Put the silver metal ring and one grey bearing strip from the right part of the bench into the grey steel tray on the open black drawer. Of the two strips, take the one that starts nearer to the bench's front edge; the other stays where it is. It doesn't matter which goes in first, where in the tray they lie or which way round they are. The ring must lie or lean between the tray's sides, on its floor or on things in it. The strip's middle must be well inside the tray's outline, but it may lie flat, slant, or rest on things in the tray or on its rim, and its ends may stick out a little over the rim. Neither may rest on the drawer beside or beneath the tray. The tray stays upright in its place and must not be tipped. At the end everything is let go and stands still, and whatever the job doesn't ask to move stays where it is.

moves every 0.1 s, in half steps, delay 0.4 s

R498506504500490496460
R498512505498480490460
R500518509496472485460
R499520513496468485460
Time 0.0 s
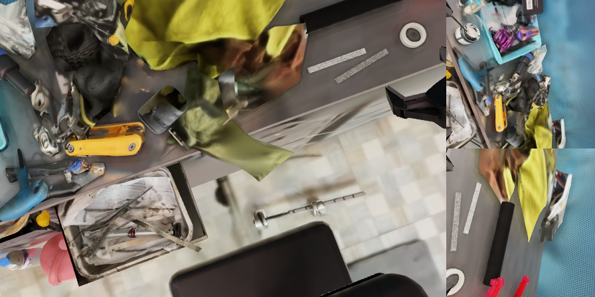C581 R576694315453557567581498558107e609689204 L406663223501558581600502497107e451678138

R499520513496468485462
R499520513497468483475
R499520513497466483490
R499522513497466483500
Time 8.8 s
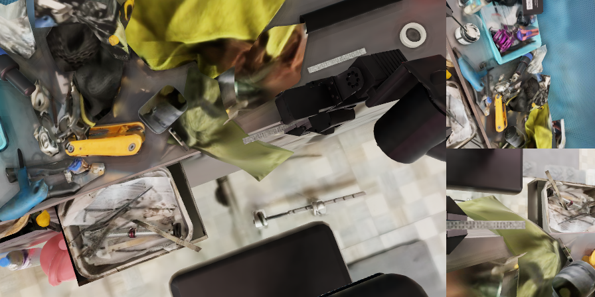C581 R528710291455588486466498594010e623669259 L406663223501558581600502497107e451678138

R436508451502508505491
R436510451502506505491
R436512451502506505491
R438516452500506504491
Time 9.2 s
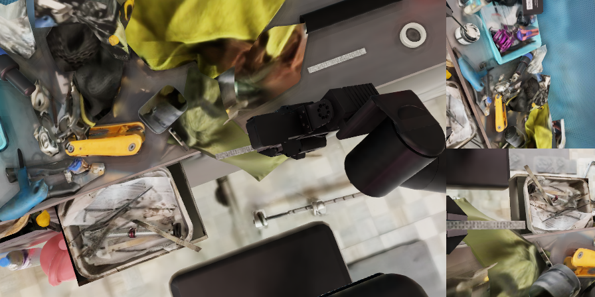C581 R514713281451587492475495597010e613677257 L406663223501558581600502497107e451678138

R440520453500504504491
R441528456501504503491
R444532455502504501491
R445536456e449528453
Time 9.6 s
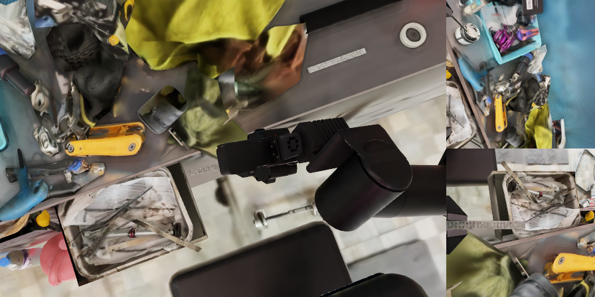C581 R502715273447585497481492598010e602683254 L406663223501558581600502497107e451678138

R446538458502500501491e453526448
R447546456500498500491
R450548460502496501491
R454552466503494499491
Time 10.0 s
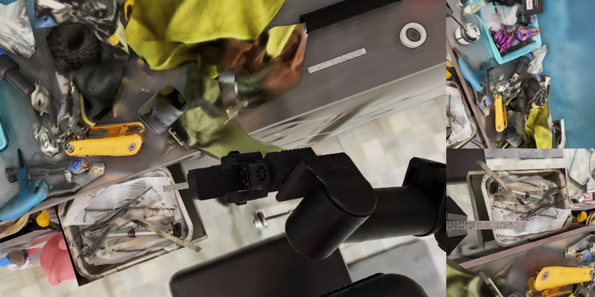C581 R492720267446584501485490598010e593687249 L406663223501558581600502497107e451678138

R458554468501494498491
R457554469503494499491
R457554469503494497491
R459558470502494496491
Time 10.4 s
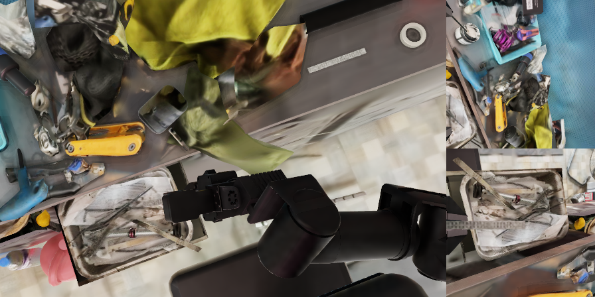C581 R482729260446584502484487598010e585691240 L406663223501558581600502497107e451678138

R459556475
R463562481501496498491
R465564486
R474556495e476496505
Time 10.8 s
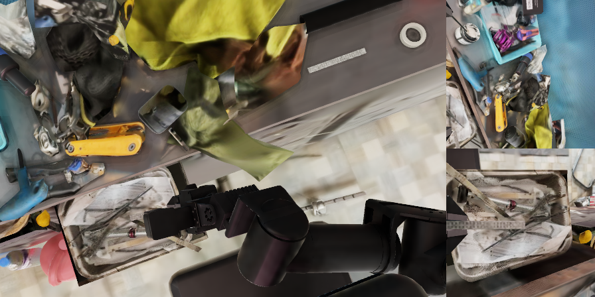C581 R474740255447585502480485597010e579693235 L406663223501558581600502497107e451678138

R480548495e479494512
R483534503
R485526500
R490512498500498500517
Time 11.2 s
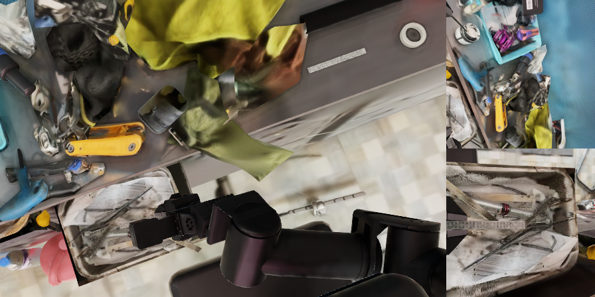C581 R467753251448585501478485596010e573693232 L406663223501558581600502497107e451678138

R496502500500500500517
R496496500502500501514
R496498500
R496498498
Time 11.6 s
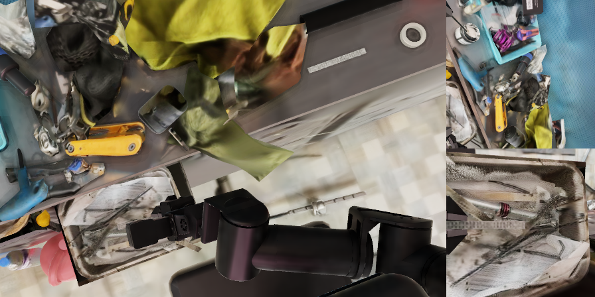C581 R464760251448586501478485596011e570692233 L406663223501558581600502497107e451678138

R497498497
hold
R505476498499500502500
R513452499498500504500
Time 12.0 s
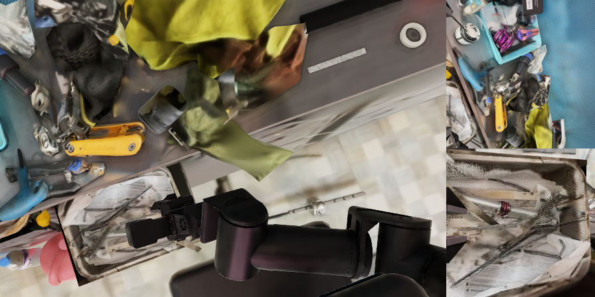C581 R464760252448585502478485596026e570692233 L406663223501558581600502497107e451678138

R523428502498502505500e535498529
R530416501e537496534
R528404506500502504500
R528404502497502507500
R517444501
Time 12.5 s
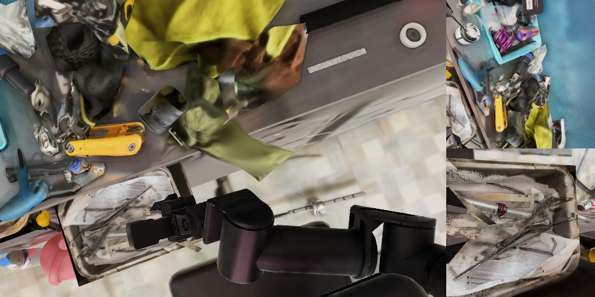C581 R465753251447585501479486597026e572692234 L406663223501558581600502497107e451678138

R506482505
R503500503
hold
hold
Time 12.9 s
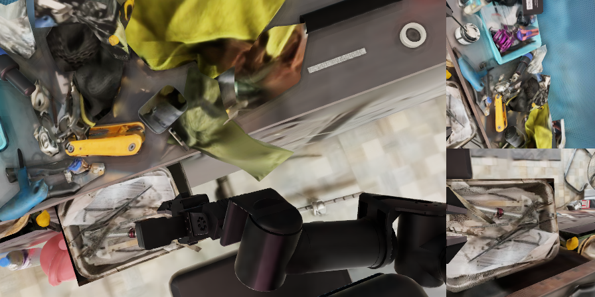C581 R471735251443582500481487597026e578692239 L406663223501558581600502497107e451678138

R514484513500502500500
R527468523497506501500
R533454535497508503500
R534450535497508503500
R536448536497508503500
R539450535497508503500
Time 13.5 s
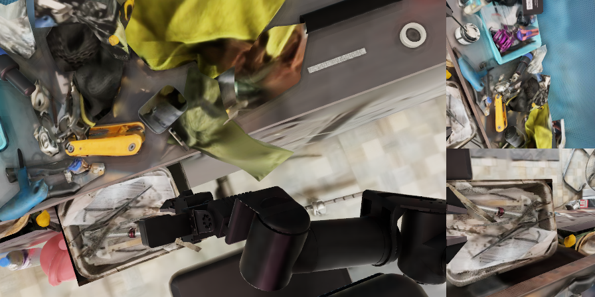C581 R473733252444583500482488598026e580691240 L406663223501558581600502497107e451678138

R542456539497510501538
R544458539496510500538
R547462541496510500526
R550466545497512501508
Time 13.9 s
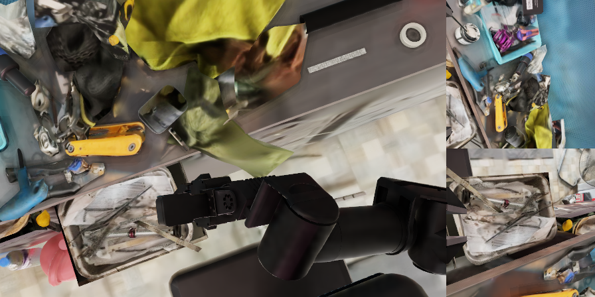C581 R481723258443582500487491599026e585690244 L406663223501558581600502497107e451678138

R551476543498512499500
R552484535496512498500
R555488538497514497500
R556492541497514497500
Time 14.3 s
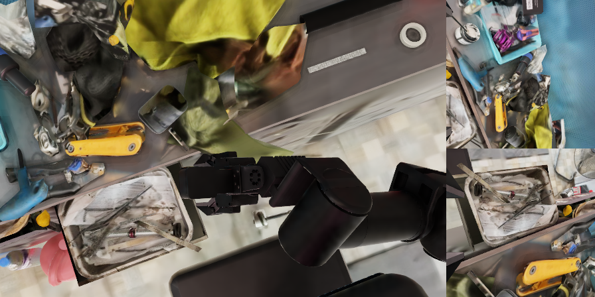C581 R490714267442582502495494600063e589688248 L406663223501558581600502497107e451678138

R558498542495514496500
R561496545498514495500
R560498542498514495500
R558500542497514497500
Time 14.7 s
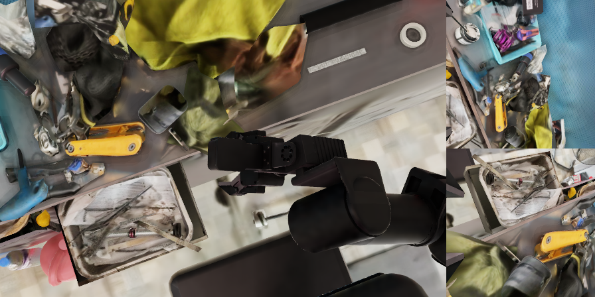C581 R502710276444583506504496600063e594689245 L406663223501558581600502497107e451678138

R560500542497514497500
R560496542498512495500
R560496542498514495500
R559498544498514495500
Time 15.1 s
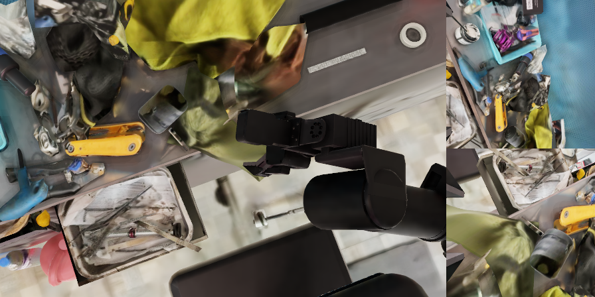C581 R514709285447584510514497599063e600688245 L406663223501558581600502497107e451678138

R560498542498514495500
R562496543498514495500
R560498542497514497500
R559498544497514497500
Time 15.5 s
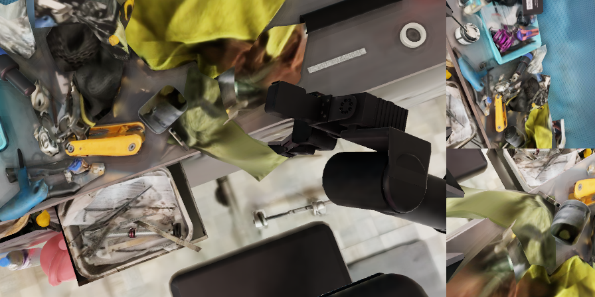C581 R524708292450586512521498598063e605686245 L406663223501558581600502497107e451678138

R562498543498514495500
R562498543498514495500
R560498542498514495500
R560500542498514495500
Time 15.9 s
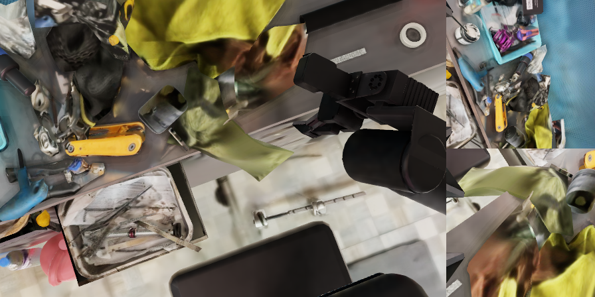C581 R536707301454588515531499595063e610684246 L406663223501558581600502497107e451678138

R560500542498514495500
R562502543496514494500
R562504543496514494500e525476518
R561504545496514494500e525476518
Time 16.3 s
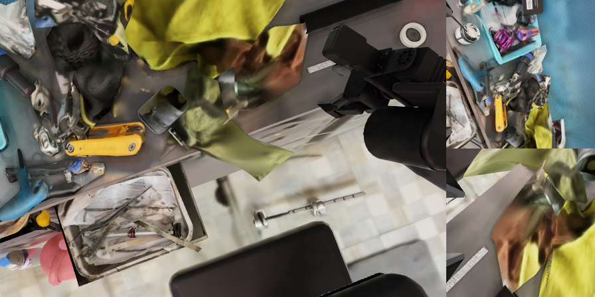C581 R548707309459589518540500592063e615681248 L406663223501558581600502497107e451678138

R561502545497516492500
R561506545497516492500
R559508544496514494500
R560510542496514494500
